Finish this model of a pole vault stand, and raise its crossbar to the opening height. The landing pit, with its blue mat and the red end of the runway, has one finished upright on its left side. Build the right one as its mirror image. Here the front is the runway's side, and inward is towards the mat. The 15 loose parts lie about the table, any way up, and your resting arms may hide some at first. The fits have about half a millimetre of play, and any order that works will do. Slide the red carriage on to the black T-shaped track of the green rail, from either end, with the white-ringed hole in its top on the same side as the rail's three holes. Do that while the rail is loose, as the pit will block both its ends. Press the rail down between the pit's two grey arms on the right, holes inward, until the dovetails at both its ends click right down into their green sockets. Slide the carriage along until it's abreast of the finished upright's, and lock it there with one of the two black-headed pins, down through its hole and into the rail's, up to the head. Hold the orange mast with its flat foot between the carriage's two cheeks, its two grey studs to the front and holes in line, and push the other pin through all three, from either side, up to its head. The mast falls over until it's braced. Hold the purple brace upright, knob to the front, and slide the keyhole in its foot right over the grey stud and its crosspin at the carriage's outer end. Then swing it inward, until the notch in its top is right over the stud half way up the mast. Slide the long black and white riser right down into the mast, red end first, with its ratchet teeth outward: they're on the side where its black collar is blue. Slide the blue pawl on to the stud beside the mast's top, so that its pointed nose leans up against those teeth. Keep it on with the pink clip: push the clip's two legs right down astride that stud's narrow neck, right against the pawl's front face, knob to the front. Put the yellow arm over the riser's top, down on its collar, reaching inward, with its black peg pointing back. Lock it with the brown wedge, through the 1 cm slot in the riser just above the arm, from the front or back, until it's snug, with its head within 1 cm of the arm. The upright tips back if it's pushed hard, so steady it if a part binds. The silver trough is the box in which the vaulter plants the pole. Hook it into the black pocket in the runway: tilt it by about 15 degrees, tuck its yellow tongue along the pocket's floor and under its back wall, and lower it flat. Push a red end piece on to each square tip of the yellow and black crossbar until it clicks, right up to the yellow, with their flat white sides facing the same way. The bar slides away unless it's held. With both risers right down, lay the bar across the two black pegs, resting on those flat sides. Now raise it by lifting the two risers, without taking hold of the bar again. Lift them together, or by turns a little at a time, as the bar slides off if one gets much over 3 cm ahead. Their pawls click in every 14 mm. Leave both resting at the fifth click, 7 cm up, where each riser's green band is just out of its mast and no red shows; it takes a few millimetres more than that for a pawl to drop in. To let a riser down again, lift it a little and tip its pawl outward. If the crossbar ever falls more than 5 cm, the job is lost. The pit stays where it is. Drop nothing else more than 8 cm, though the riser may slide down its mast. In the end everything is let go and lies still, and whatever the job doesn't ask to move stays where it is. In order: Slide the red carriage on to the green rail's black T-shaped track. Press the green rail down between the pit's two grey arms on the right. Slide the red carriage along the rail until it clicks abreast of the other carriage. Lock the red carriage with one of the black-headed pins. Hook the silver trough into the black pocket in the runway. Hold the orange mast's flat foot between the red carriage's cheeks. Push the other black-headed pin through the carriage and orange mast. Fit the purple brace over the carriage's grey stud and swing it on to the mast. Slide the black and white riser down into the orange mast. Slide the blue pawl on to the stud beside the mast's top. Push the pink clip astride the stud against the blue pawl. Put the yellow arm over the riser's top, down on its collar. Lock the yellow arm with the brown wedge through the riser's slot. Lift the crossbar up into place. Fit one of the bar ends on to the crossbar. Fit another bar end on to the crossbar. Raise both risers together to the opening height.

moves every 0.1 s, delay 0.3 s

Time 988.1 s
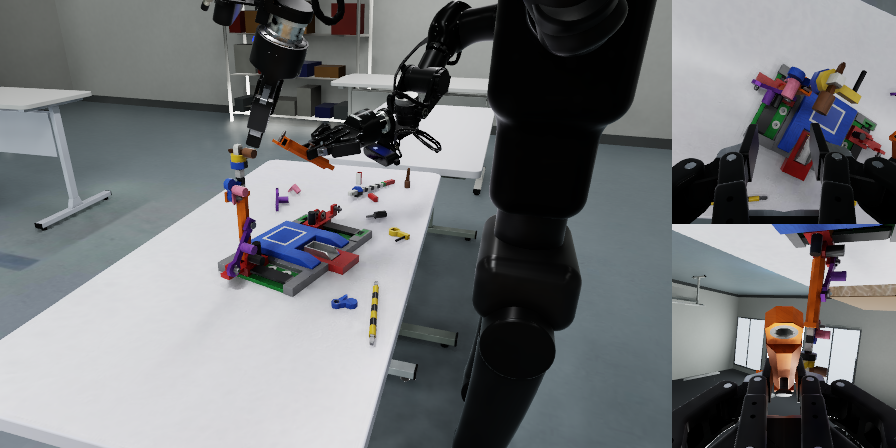C524 R483567488420520443441487579022e566512557 L469550444468590531504469595042e531452401

R498487482500495505490 L511497521510499497500
R499494493500498502490 L509498518509500497500e496505491
R500498499 L510498520510499497500
R500498500 L511498519510499497500
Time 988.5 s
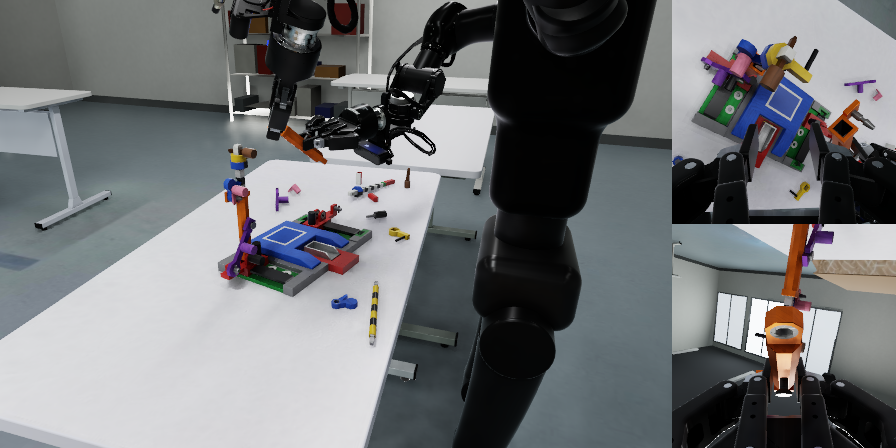C524 R482561478424512436435483574022e563513554 L475549454472584545500453588042e530453398

R500498500 L508498514507500498500
R500498500 L506498512506499498500
L505498511506499499500
L505499509505500499500
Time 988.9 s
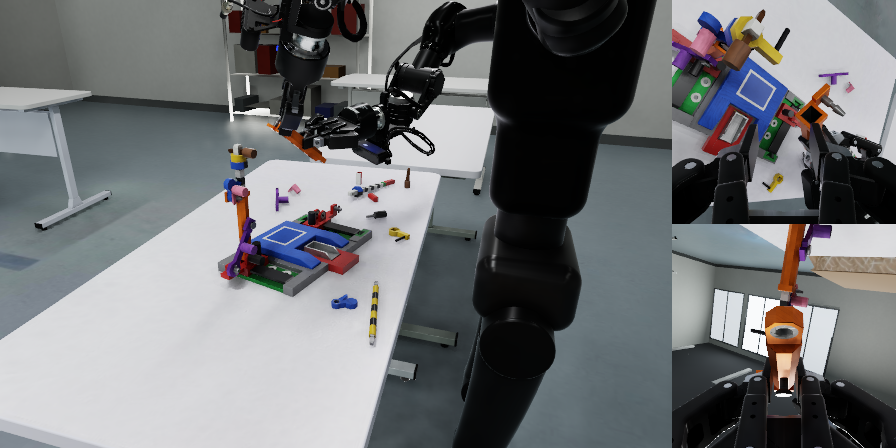C524 R482561478424512436435482574022e563512553 L479549461474579555498443582042e529454396

L504499508504500499500
L503498508504500499500
L503498507504500499500
L503498507504500499500
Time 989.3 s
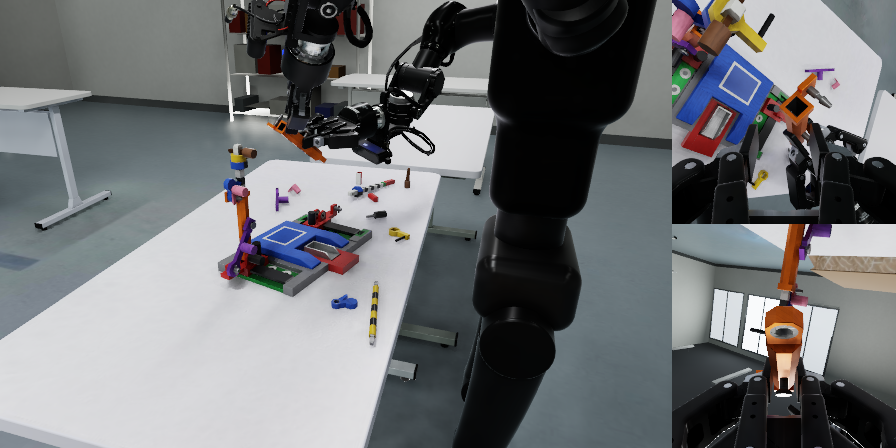C524 R482560478424512436435482574022e563512553 L480549465475576560496437578042e528455395

L503498506
L501499503
hold
hold
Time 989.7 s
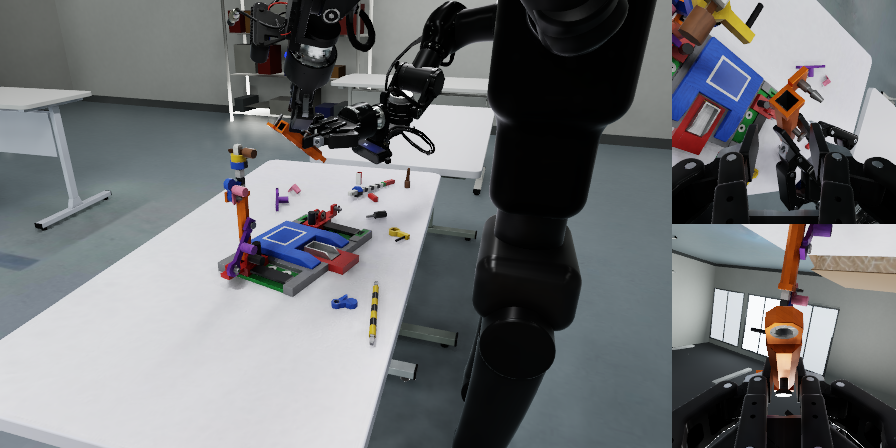C524 R482560478424512436435482574022e563512553 L482548467476574563495434575042e527456395

L500498501
L500498501
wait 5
L499502502
L498504504
L498505504
L498505504500499500500
L498506505
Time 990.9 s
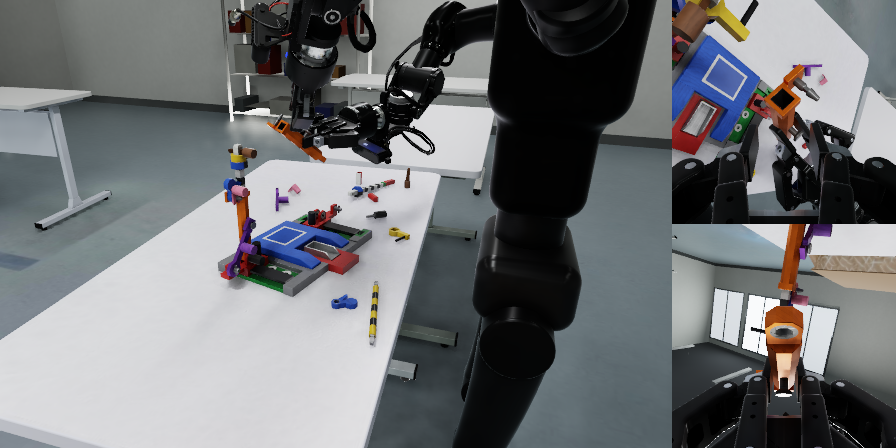C524 R482560478424512436435482574022e563512553 L482549469476573564495434575042e527456395

L499506505
L498506504
L498505504
L498505504
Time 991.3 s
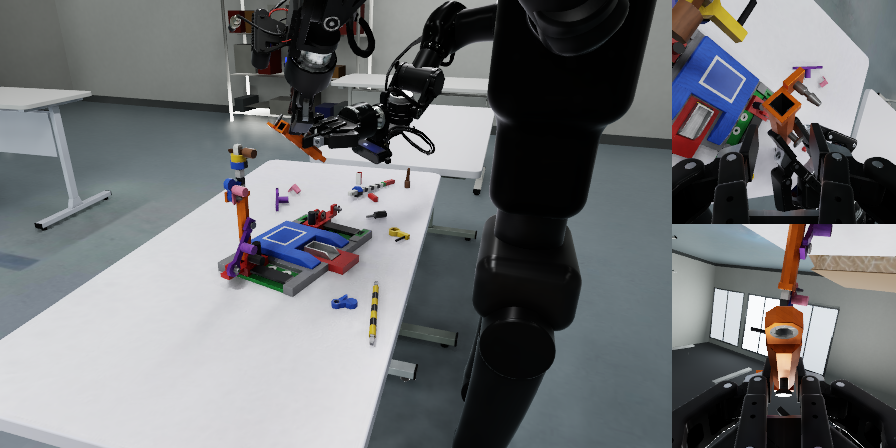C524 R482560478424512436435482574022e563512553 L481551470476573564495434574042e525457397

L498505505
L498506505
L499504503
L498504502
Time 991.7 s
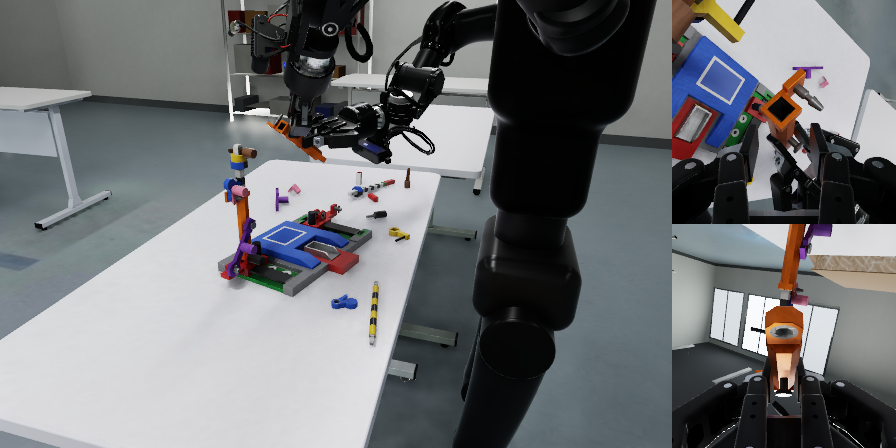C524 R482560478424512436435482574022e563512553 L480552472476573564495433574042e524459399

L497505504
L499504503
L499504503
L498505504
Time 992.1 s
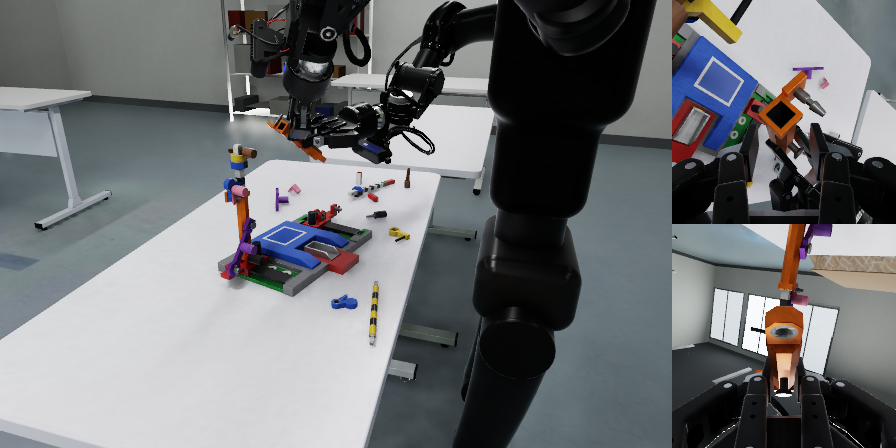C524 R482560478424512436435482574022e563512553 L480554474476573564495433574042e523460401

L499504503
L500502501
hold
hold
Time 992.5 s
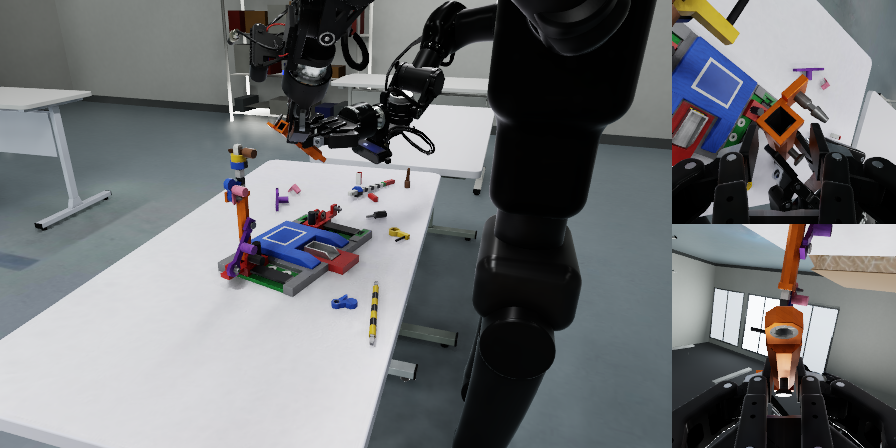C524 R482560478424512436435482574022e563512553 L479555475476573564495434575042e522461402

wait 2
L499500500500499500460
L499500500500499500460
L500500500500500500473
L501500500501500500478
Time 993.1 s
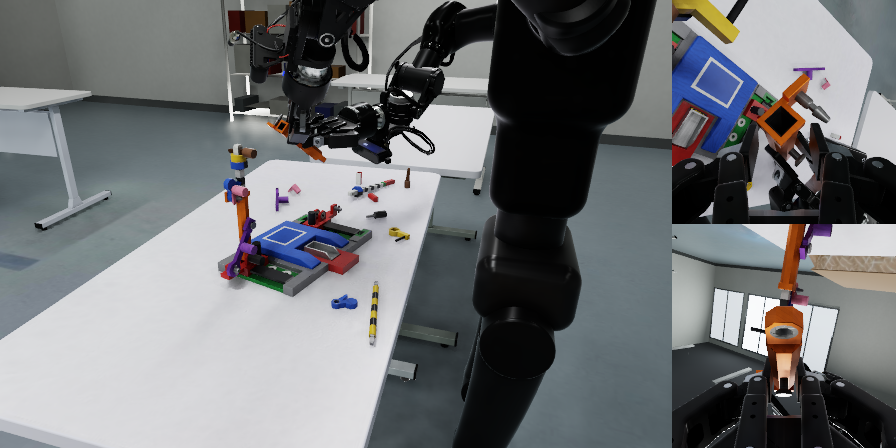C524 R482560478424512436435482574022e563512553 L479556475475573563494433574027e521461403

L501500500501500500478
L501500500500500499478
hold
hold
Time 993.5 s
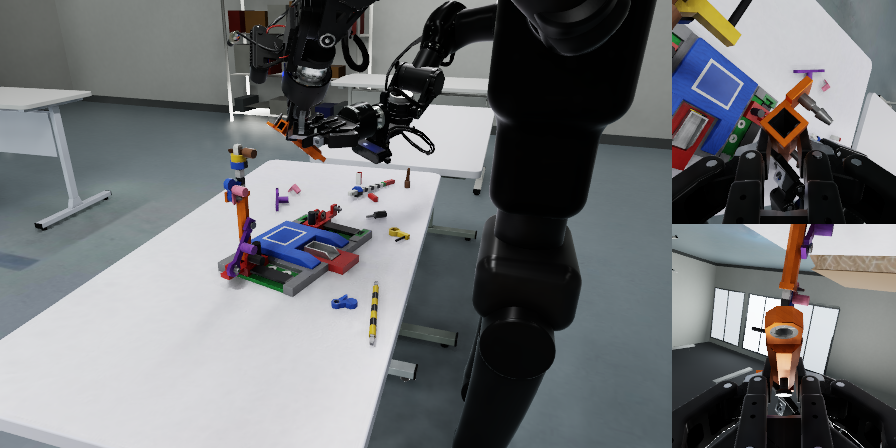C524 R482560478424511436435482574022e563512553 L479556475475573564494433574022e521461403

hold
hold
R500500500500500500520
R500500500500500500520
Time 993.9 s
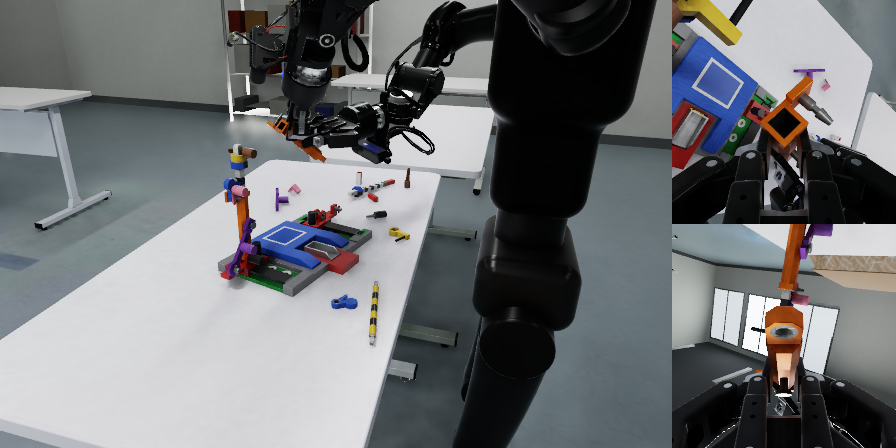C524 R482560478424511436435482574022e563512553 L479556475475573563494433574022e521461402

R500500500500500500516
hold
hold
hold
hold
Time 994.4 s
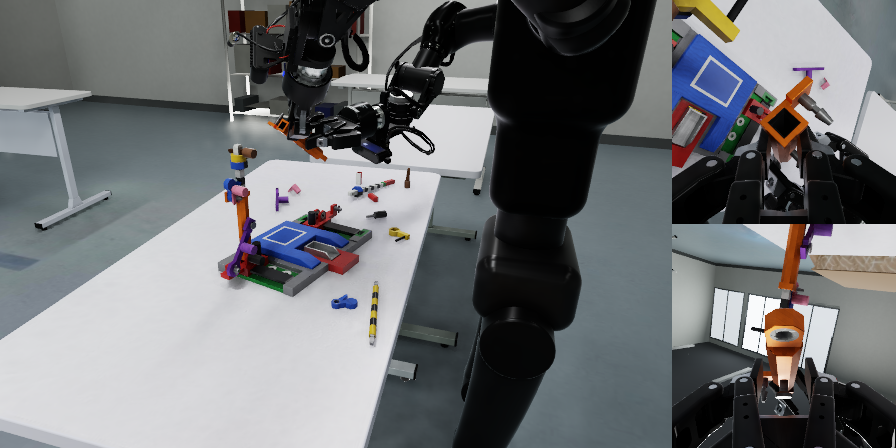C524 R482560478424511436435482574040e563512554 L479556475476573564494433574022e521461402

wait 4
R503500502
R505499505
R508500510
R510499512
R506500509
R504500509
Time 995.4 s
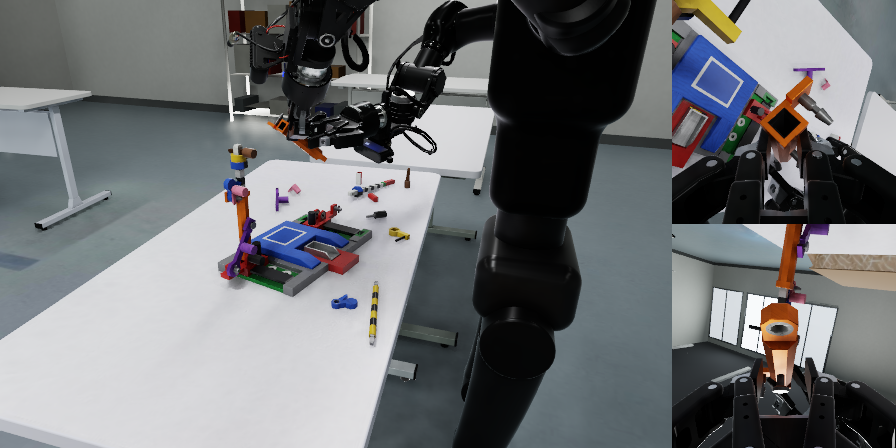C524 R484559479424511435435482574040e564512555 L479556475476573564494433574022e521461402

R506500508
R506500508
R505500508
R505500508
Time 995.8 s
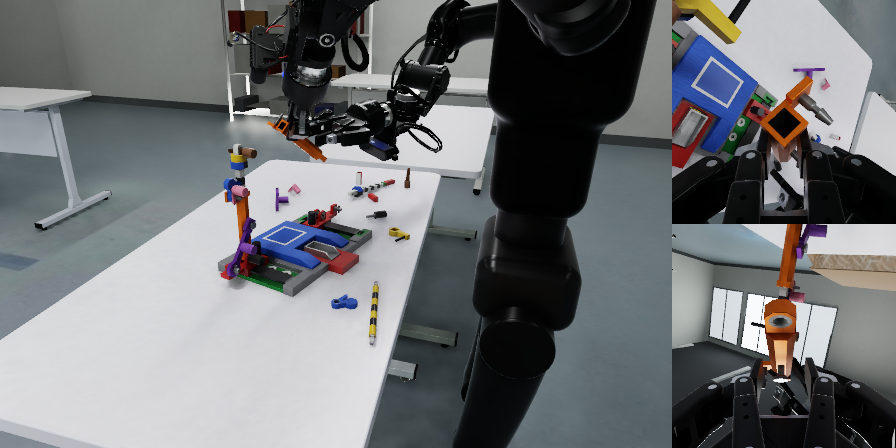C524 R487559481424511436435483574040e566510557 L479556475476573564494433574022e521461402

R505500508
R504500506
R501501505
R500501503
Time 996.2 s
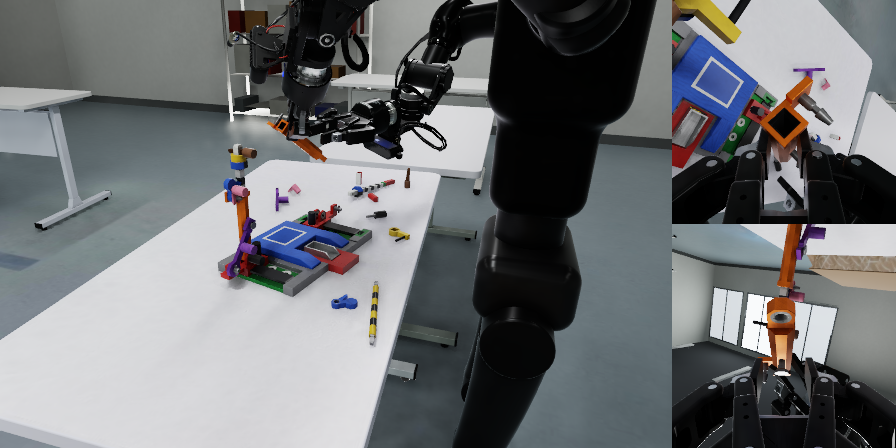C524 R490559483424511436435483574040e568510559 L479556475476573564494433574022e521461402

R500501503
R500501503
R500501502
hold
hold
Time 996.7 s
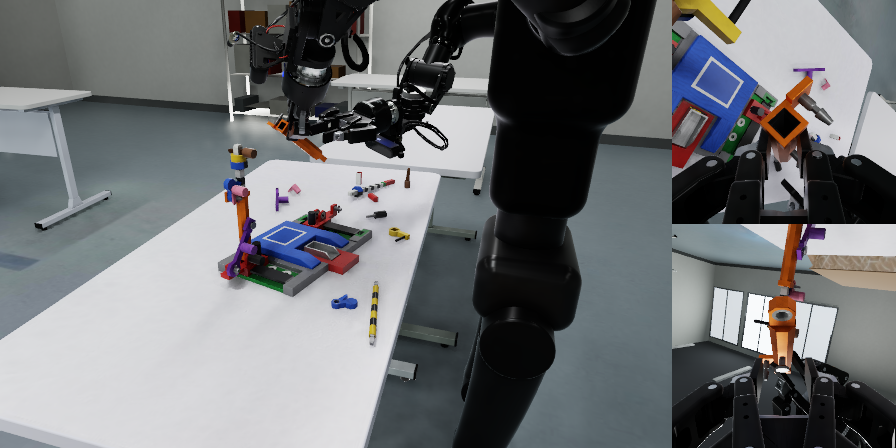C524 R490559484424511436435482574040e569509560 L479556475476573564494433574022e521461402

R508504510502503495500
R516508518504505490500
R519510524504506489500
R520511526505506488500
R514508520504505491500
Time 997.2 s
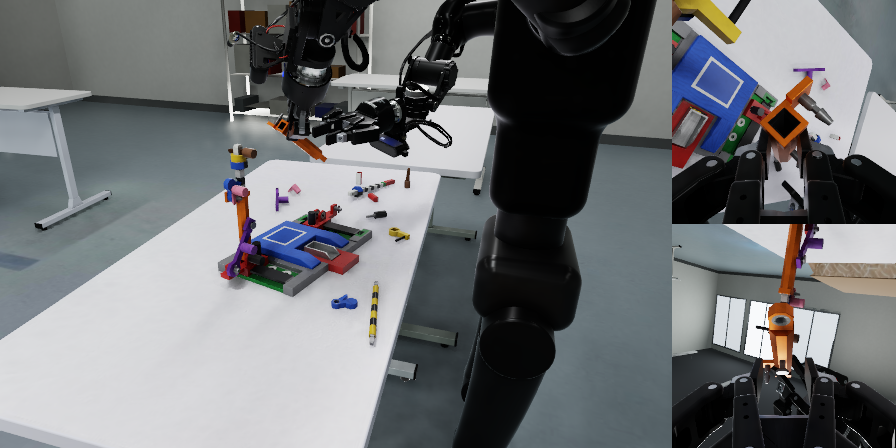C524 R494561487423519439436485576040e571506562 L479556475476573564494433574022e521461402

R513508518503505492495
R518515522504506489495
R515512518503505491500
R514511518503504492500
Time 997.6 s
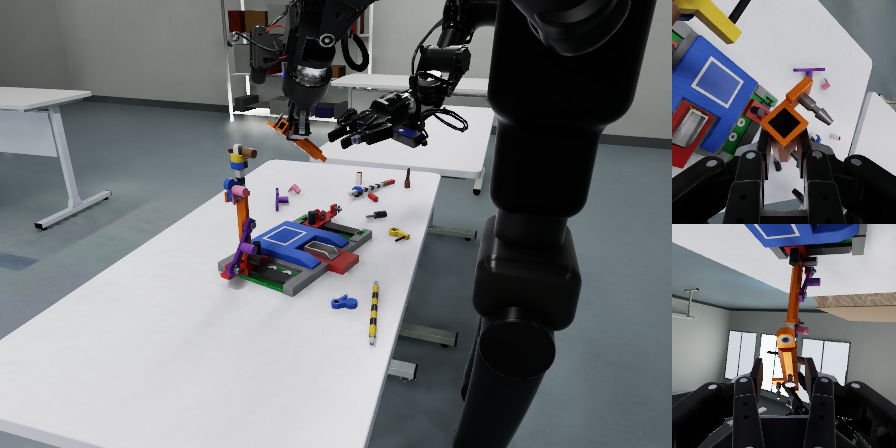C524 R501566496423534446440490579039e577500566 L479556475476573564494433574022e521461402

R518518521504505490500
R515515519504505491500
R514516517504505491500
R516520519504505490500e511500505
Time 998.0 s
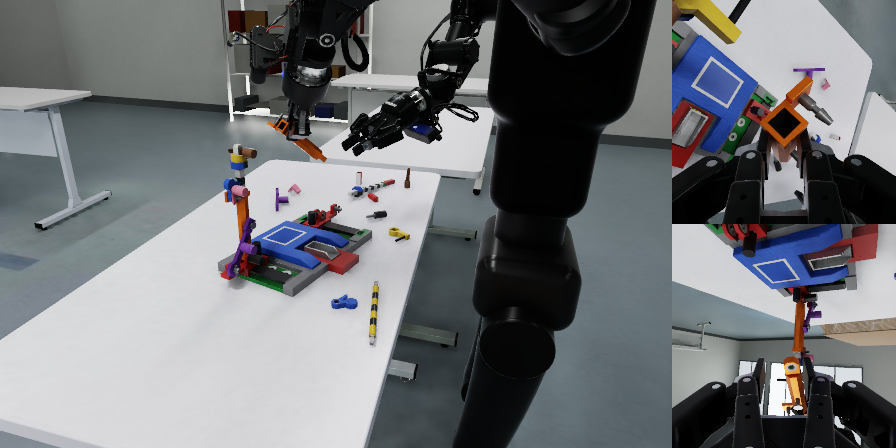C524 R508573504426549454445494583036e581497568 L479556475476573564494433574022e521461402

R516520518503505491500e510502505
R516521518503505491500
R518524519504505489500
R517523519503505490500
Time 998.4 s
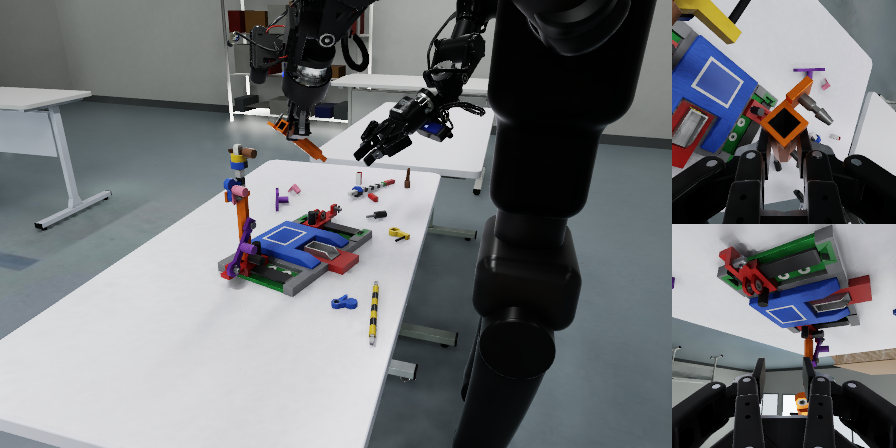C524 R514580511430560462450496586036e585496570 L479556475476573564494433574022e521461402

R516524518503505491500
R517527519504505490500
R517527517504504490500
R515525515503504491500
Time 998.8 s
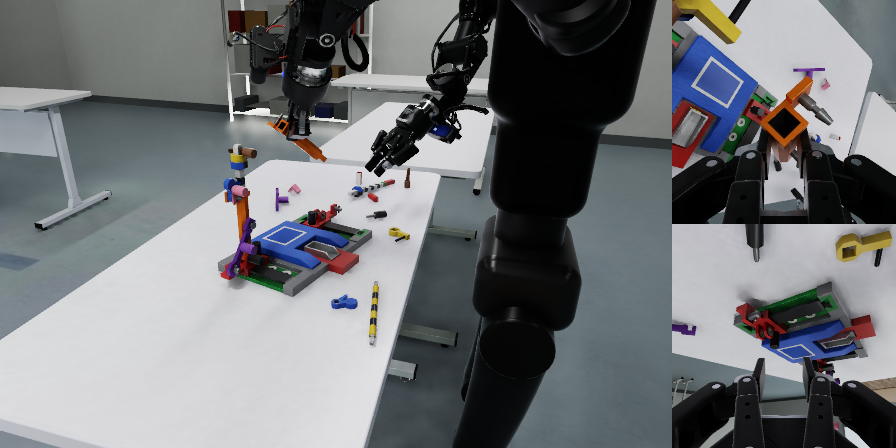C524 R521590519437572470456499590036e586496570 L479556475476573563494433574022e521461402

R513523513503504492500
R510520510502503494500
R509516507501502495500
R507511505501501496500
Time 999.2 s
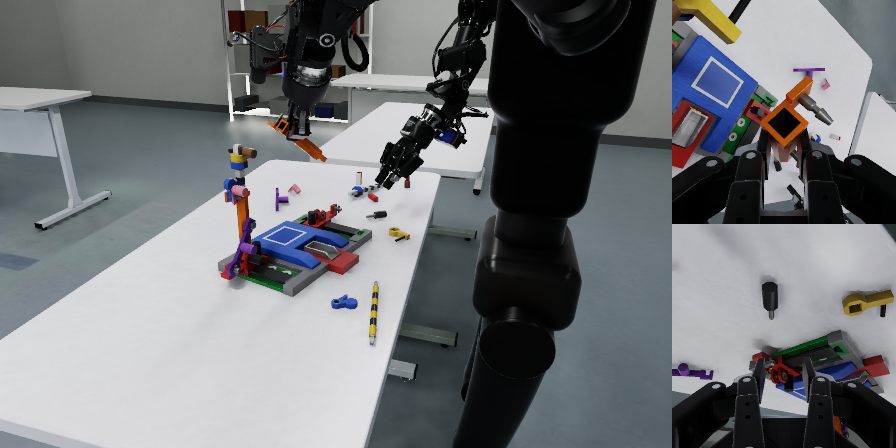C524 R527601526446581478461499592036e585498570 L479556475476573563494433574022e521461402

R505509503501501497500
R504509503
R505509503501501498500e502507501
R504508503
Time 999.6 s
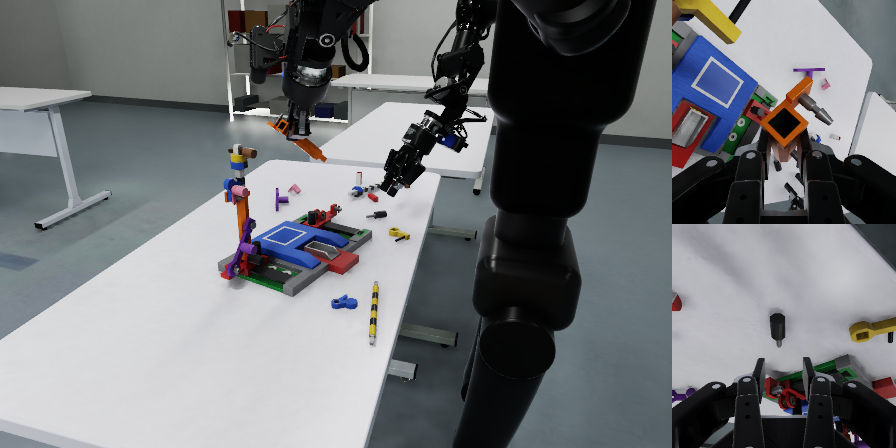C524 R530605529449584481464500593036e584500570 L479556475476573563494433574022e521461402

R503507503500501498500
R503507504501501497500
R503506503
R502504501
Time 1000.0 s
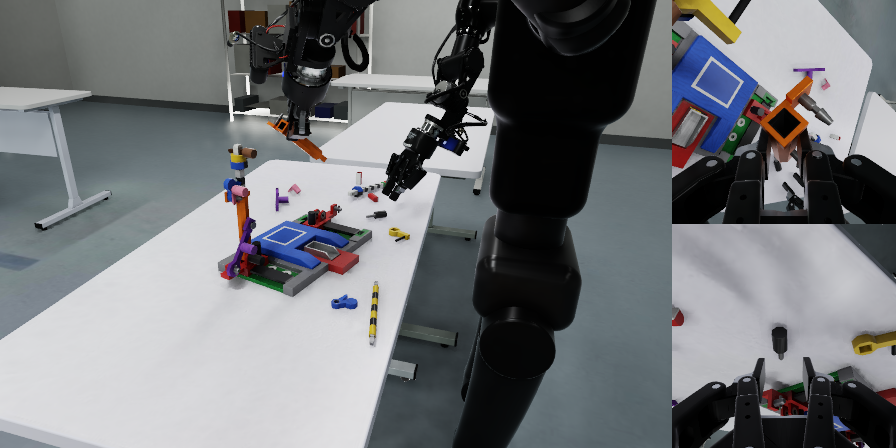C524 R531608530451586482465499594036e584502570 L479556475476573563494433574022e521461402

R501503500
hold
hold
hold
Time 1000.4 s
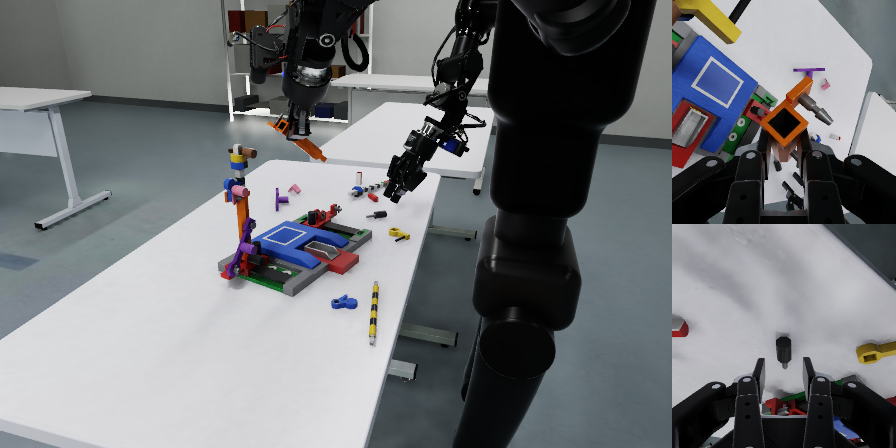C524 R532610531453586483465499594036e584502570 L479556475476573563494433574022e521461403

L502503507499506505490
L503506513498511510490
L506509517497513510490
L506509517497513510490
L506509518498514511490
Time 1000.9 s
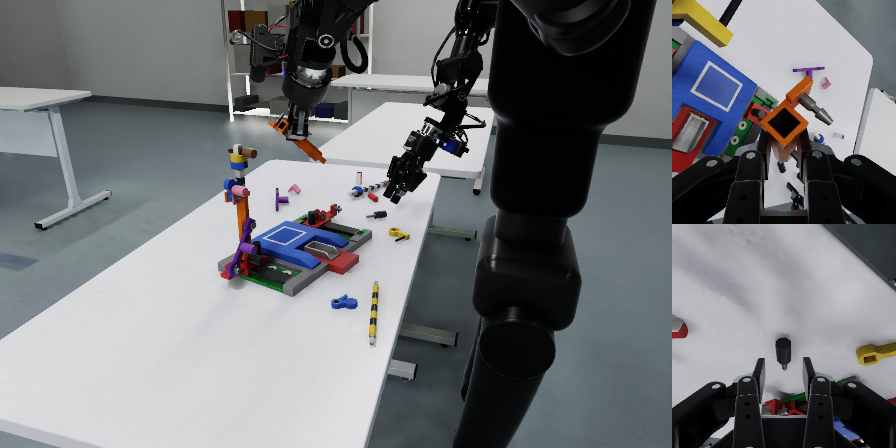C524 R532610531453587483465499594036e584502570 L479557477475572564505435576022e521462405

L507509517497514511490
L507509517497514511490
L506509518497514511490
L506510517497513510490
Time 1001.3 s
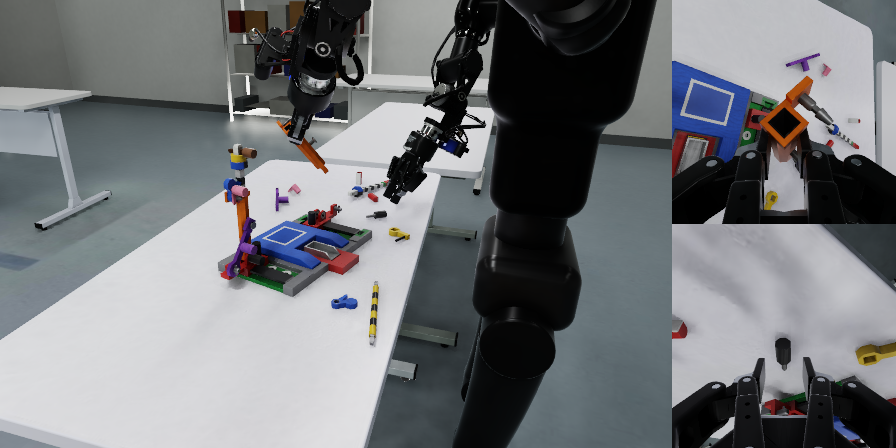C524 R532610531453587483465499594036e584502570 L481560484476572566530441575022e520464412

L506509517497513511490
L506509517497514511490
L507510517497514511490
L506510516497514511490
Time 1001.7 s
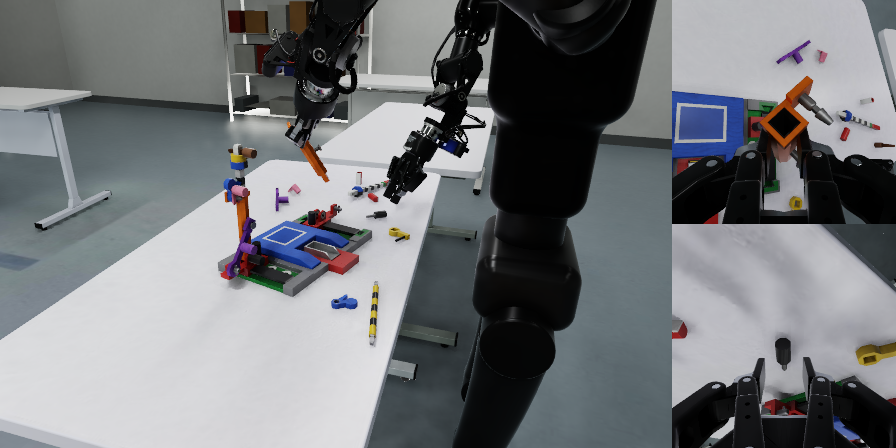C524 R532610531453587483465499594036e584502570 L483564491477571567554452569022e519466420

L507510516497514510490e497511510
L505509517497513511490e496511508
L505509517497513511490
L506509517497514511490
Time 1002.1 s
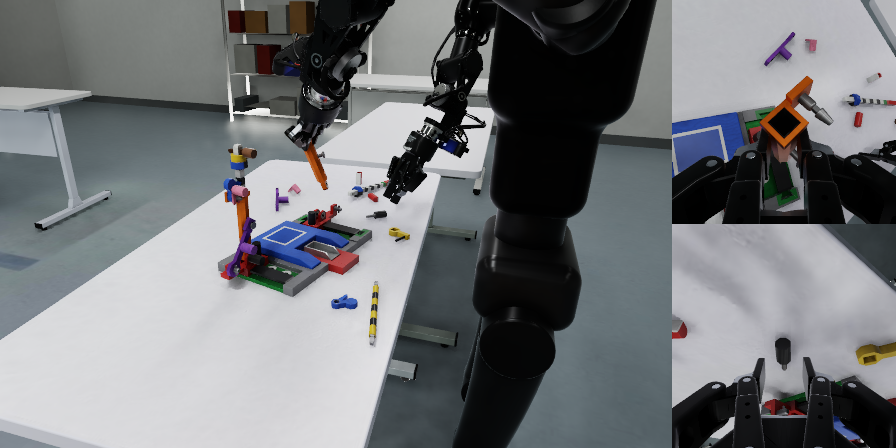C524 R532610531453587483465499594036e584502570 L485567498480570568575466557022e519469427

L506510516497513511490
L506510516497513511490e497512507
L506510516497514511490e495514504
L503505510499507505490
